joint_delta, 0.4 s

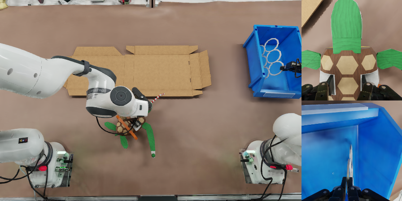R joints -47 -6 15 -152 63 138 107, 421 -669 140, 42 40 -81, 6 88 46, 4. L joints 7 12 -71 -148 33 150 -45, 163 119 80, 0 0 -100, -74 -68 0, 47. Camera -96 21 1036, 36 0 -93, -1 -100 0

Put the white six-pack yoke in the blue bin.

R499497495500501491494522 L500500500500500500500460
